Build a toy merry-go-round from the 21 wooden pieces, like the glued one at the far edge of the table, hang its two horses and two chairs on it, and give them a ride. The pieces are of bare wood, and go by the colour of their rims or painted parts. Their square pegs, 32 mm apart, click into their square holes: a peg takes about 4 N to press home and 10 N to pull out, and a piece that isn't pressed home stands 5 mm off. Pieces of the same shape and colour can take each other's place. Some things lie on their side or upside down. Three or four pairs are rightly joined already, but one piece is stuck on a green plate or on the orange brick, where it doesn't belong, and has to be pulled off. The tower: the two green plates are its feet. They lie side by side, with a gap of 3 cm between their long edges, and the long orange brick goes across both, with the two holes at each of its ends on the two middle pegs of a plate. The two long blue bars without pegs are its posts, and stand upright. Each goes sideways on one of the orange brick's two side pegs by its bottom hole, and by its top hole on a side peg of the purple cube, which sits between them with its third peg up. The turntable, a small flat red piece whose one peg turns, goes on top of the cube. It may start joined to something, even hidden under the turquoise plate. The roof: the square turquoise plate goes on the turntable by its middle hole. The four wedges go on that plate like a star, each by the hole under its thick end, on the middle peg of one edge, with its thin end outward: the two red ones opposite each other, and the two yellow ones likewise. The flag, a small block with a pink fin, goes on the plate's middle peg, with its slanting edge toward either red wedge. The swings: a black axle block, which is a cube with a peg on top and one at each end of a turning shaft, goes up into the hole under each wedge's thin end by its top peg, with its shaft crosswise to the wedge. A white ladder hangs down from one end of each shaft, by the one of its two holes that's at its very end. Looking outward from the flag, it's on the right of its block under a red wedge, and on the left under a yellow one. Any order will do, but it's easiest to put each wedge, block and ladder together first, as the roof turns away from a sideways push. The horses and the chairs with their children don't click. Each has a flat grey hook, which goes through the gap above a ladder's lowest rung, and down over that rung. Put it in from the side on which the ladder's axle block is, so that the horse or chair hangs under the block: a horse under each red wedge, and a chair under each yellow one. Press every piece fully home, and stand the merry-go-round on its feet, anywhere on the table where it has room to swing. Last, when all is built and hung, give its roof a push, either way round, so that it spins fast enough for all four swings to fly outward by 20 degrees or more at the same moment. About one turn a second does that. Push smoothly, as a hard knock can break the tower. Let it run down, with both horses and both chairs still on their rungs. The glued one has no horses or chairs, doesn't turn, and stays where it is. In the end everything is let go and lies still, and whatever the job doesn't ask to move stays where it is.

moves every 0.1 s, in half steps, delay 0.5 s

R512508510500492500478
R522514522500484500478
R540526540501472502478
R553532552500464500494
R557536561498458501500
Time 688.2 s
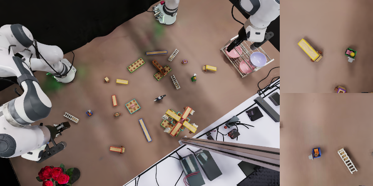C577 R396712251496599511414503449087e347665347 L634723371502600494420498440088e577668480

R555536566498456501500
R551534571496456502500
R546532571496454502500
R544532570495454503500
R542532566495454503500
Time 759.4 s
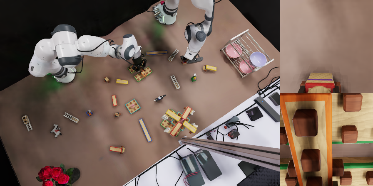C577 R501827372529587460581500559032e401693358 L594824396500600496403499477030e576671473

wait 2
L500498500
L500500500
L500502500
hold
L500504500
L500504500
L500506500
L500506500
L500506500
L500506500
L500506500
L500506500
L500506500
L500506500
L500506500
L500506500
L500506500
L501506502
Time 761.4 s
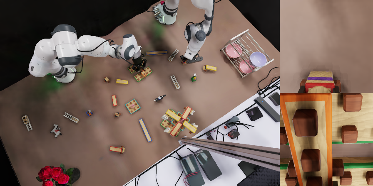C577 R501827372529587460581500559032e401693358 L594824397500600496403499477030e575671473

L502506504
L502506504
L502506504
L502508504
L502508504
L502510504
L502512504
L502514504
L502516504
L502516504
L502516504
L502516504
L502516504
L502516504
L502516504
L502516504
L502516504
L502510504
L502504504
L502496504
L502490504
L502482504
L502476504
L501476502504500503490
L499480503506500504490
L499488503506500504490
L497494499
L498498496
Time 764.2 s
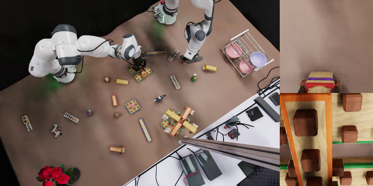C577 R501827372529587460581500559032e401693358 L594824397501600496403499477030e575671473

L498502496
L498504496
L498504496
L498506496
L498506496
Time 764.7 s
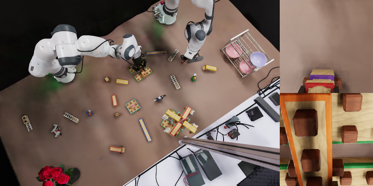C577 R501827372529587460581500559032e401693358 L594822397501600497403500477030e575670474

L498506496
L498506496
L498506496
L497506495
L498504492
L500502491
L498500492
L498500496
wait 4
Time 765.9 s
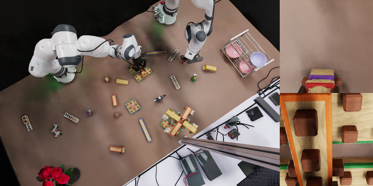C577 R501827372529587460581500559032e401693358 L594823397500600498403499476030e575671473

hold
hold
hold
hold
hold
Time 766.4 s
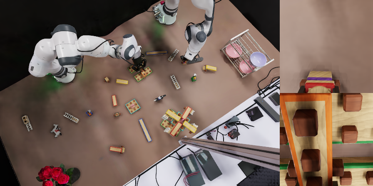C577 R501827372529587460581500559032e401693358 L594823396499600498403499477030e575671473

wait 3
L501500502
hold
L501502502
L501504502
L501504502
L500504500
L502504499
L502504499
L501504497
L501504497
L501504497
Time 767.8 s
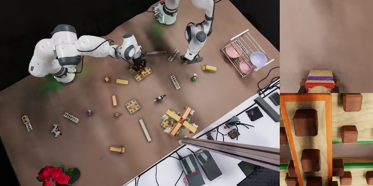C577 R501827372529587460581500559032e401693358 L594823397499600498403499477030e576671473

L501504497
L501504497
L503504496
L503504496
L501504497
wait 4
L504502503
L504502504
L504502504
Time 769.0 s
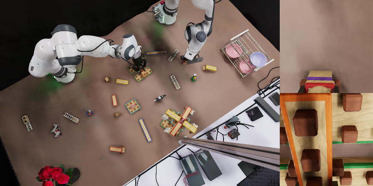C577 R501827372529587460581500559032e401693358 L594824397499600498403499477030e576671473

L504504504
L504504504
L504506504
L502508504
L502508504
L500510504
L500512504
L500512504
L500512504
L500512504
L500512504
L500512504
L500512504
L500512504
L500512504
L500496504
L500478504
L500460504
L499442503
L497432504
L495426503
L492436502
L490450503
L488464504
L487474504
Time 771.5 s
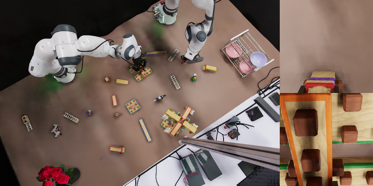C577 R501827372529587460581500559032e401693358 L595823396500600497403499477030e575671474

L487478506
L487478506
L491478504
L495480503
L498486501
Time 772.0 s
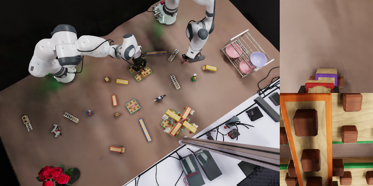C577 R501827372529587460581500559032e401693358 L596817396501600497403500476030e573669478

L501494502
hold
L499506503
L499508503
L499506498
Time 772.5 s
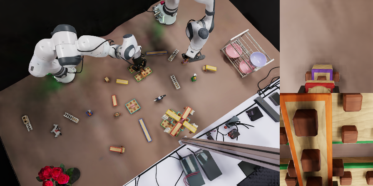C577 R501827372529587460581500559032e401693358 L594814396499600498403499477030e572668479

L498504496
L500504496
L500504496
L500504496
L500504496
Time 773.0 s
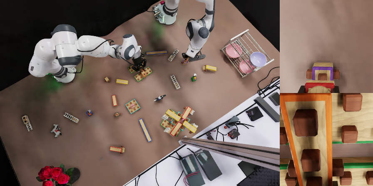C577 R501827372529587460581500559032e401693358 L594813397499600498403499477030e571667481

L500504496
L500504496
L500504496
L500504496
L499504498
L499502498
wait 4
L501508497
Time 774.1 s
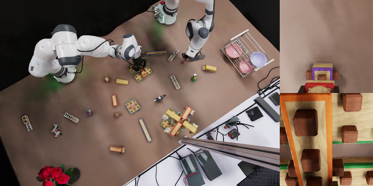C577 R501827372529587460581500559032e401693358 L594814397499600498403499477030e571667480

L499518498
L499528498
L500534500
L501530502
L503526501
L505522502
L507514501
L509514500
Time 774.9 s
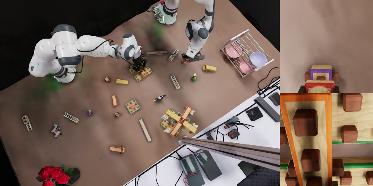C577 R501827372529587460581500559032e401693358 L594816397499600498403498477030e572668479

L510514502
L510514502
L510514502
L510512502
L510510502
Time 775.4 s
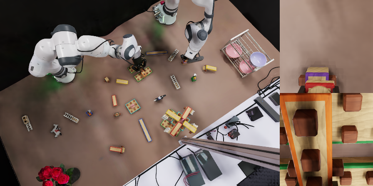C577 R501827372529587460581500559032e401693358 L593820397497600498403497477030e574670476

L511508499
L511506499
L511504499
L509502500
L509502500
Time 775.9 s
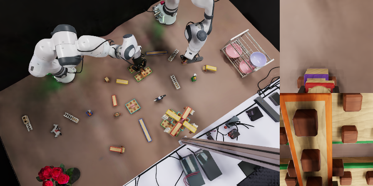C577 R501827372529587460581500559032e401693358 L592822397497600497403497478030e575670474

L508502498
L504502498
hold
hold
hold
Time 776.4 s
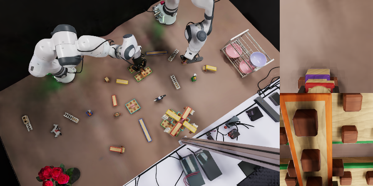C577 R501827372529587460581500559032e401693358 L593823397498600498403498477030e575671474

hold
hold
hold
hold
L501500502
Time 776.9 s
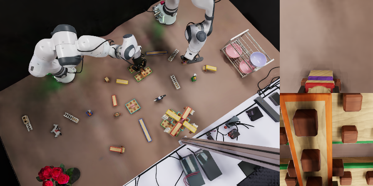C577 R501827372529587460581500559032e401693358 L594823397499600498403499477030e575671473

L501502502
L501504502
L500504500
L500506500
L500506500
L500506500
L500504500
L499504498
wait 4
L498502501
L497502504
L497502504
L497502504
L499504503
L499506503
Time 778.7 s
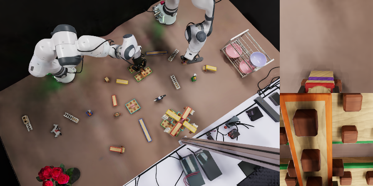C577 R501827372529587460581500559032e401693358 L594824397499600498403499477030e576671473

L499506503
L497508504
L497510504
L497512504
L498512505
L498512505
L498512505
L498512505
L498512505
L498512505
L498512505
L498512505
L498506505
L498500505
L498492505
L498486505
L498480505
L498472505
L498474505
L498476505
L498480505
L498486505
L498488505
L496492506
L496492506
L496494506
L496494506
L496496506
L496496506
L496494506
L498494505
L498494505
L498494505
L498494505
L498494505
L498494505
L498494505
L498494505
L499494503
L499494503
L500494500
L501496502
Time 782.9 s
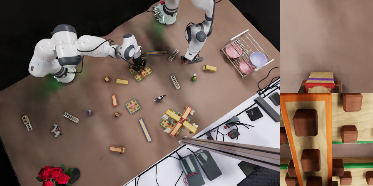C577 R501827372529587460581500559032e401693358 L594824396500600498403499477030e576671473

hold
hold
hold
hold
hold
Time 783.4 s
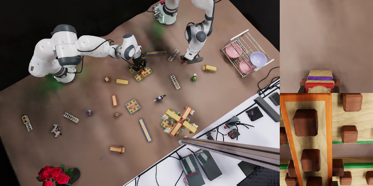C577 R501827372529587460581500559032e401693358 L594823397499600498403499476030e575671473

hold
hold
hold
hold
L501502497
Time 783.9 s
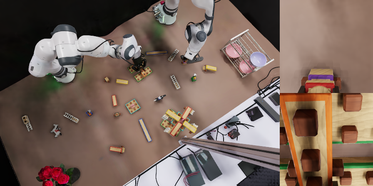C577 R501827372529587460581500559032e401693358 L594823397499600498403499477030e575671473

L501504497
L501504497
L501506497
L501506497
L501508497
L501508497
L501508497
L501508497
L501508497
L501508497
L501508497
L501508497
L501508497
L501508497
L501506497
L503504496
L503502496
L503502496
L503502496
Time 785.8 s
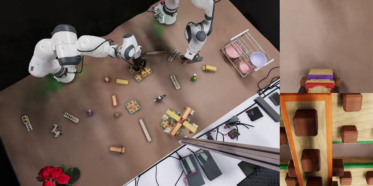C577 R501827372529587460581500559032e401693358 L594824397499600498403499477030e575671473

L503502496
L503502496
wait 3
L500494500
L500494500
L499494503
L499494503
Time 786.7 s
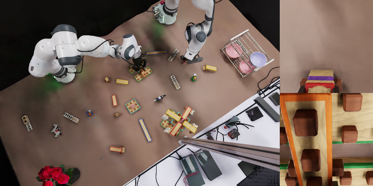C577 R501827372529587460581500559032e401693358 L594825397499600498403499477030e576671472

L499496503
L499496503
L499496503
L499496503
L499496503
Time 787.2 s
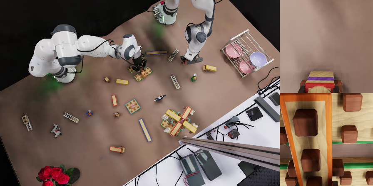C577 R501827372529587460581500559032e401693358 L594825397499600498403499477030e576672472

L498494505
L497494508
L497496508
L498498510
L498500510
L498502510
L498504510
L497504508
L498504505
L499504503
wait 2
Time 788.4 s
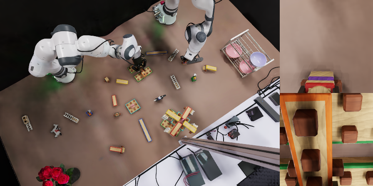C577 R501827372529587460581500559032e401693358 L594824397499600498403499477030e576672472

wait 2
L499506498
L500508496
L500512496
L500518496
L500526496
L498532496
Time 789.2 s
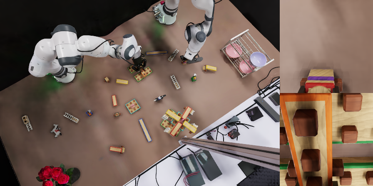C577 R501827372529587460581500559032e401693358 L594825397499600498403499477030e576672472

L498540496
L499546498
L499544498
L499538498
L497536499
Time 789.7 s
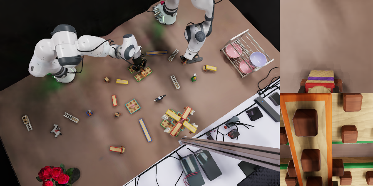C577 R501827372529587460581500559032e401693358 L594825397500600497403500477030e576672472

L497536499
L497536499
L497536499
L497518499
L497500499
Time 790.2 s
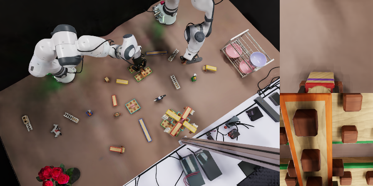C577 R501827372529587460581500559032e401693357 L594827397501600497403500477030e576672471

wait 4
R499500498500500500516 L499500498501500502490
R499500498500500500516 L499502498
R500500500500500500516 L501502497500500500518
R500500500500500500512 L501502497500500500518
L500502496500502500518
L500502496500502500511
L500502496
hold
hold
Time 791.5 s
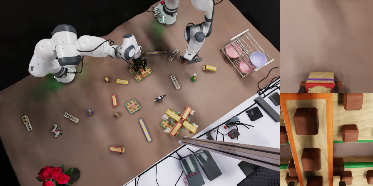C577 R501827372529587460581500559048e401693357 L594827397501600497403500476034e576672471

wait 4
R494486510
R489470514
R484452521 L502484499
R479436520 L501464502
R478432509503500505500 L501442502
R478434500507498510500 L500422504
R484442486514498515500 L496416509496490496500
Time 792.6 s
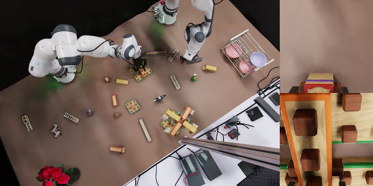C577 R501827373529587460581500559048e401693357 L594827397501600497403500477048e576672471

R492450470521498519500 L493418513494482492500
R500462460526498521500 L478428522493474490500
R510470457529498521500 L462440532493468490500
R521476458534498523517 L439454539491460487517
R528482462537498524517 L424464545490456485517
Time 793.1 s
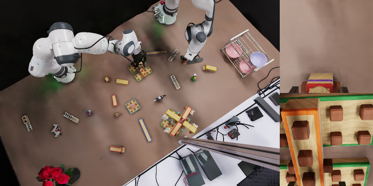C577 R499820379526590465582499558048e399690358 L594822396500600498403499478048e575671473

R534490465538498528517 L411472546488452481516
R538500468541498529500 L408478544486450480500
R542506468544498530500 L408482544484448481500
R545510469547498530500 L409482541481448480500
R547510468549498531500 L411484542481448480500
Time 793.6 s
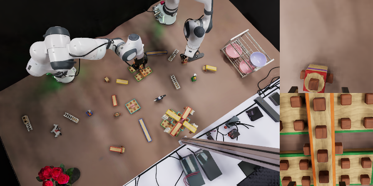C577 R499814373512597481582501558055e396689349 L590813396505600495407503463056e569667482

R548508467549500531500 L413484541481448480500
R551508468548500530500 L417482544483448479500
R549508469547500528500 L420482542483448479500
R546510475543502523500 L422484541484448477500
R544510480537502520500 L423488538482448478500
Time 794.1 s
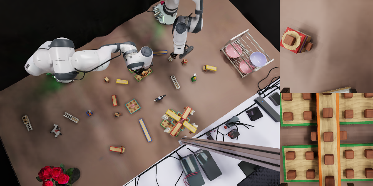C577 R502812366493600505581503558065e399698339 L572812402517598494424509436065e561665488

R538512487528502515500 L422492532482448478500
R532510493521502510500 L421496526482448478500
R526508498512502505500 L420506524483448479500
R520504499505502502500e522560536 L417516521485450483500
R513500496 L436520514490462489500
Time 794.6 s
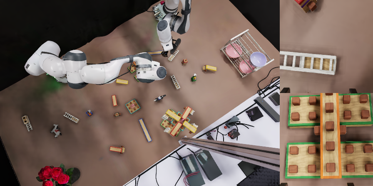C577 R507812359475592531581502559065e408717334 L554812409528596495449511415065e555664492

R508498494 L443526511492466493500
R506498490 L451528509492468493500
R504502491 L455526509492470493500
R504504494 L462522508494476492500
R501508497 L466518508495480494500
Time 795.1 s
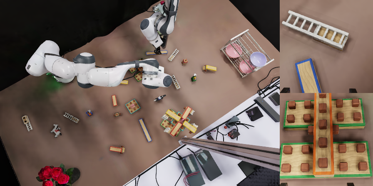C577 R510813359470587540581501559065e414732339 L539811415543590497479507402065e552665490

R500506500 L471516505494482492500
R499504498 L478514504492484493500
L479512504492486493500
R500500496 L483510502492490493500
R500498496 L486510503492490493500
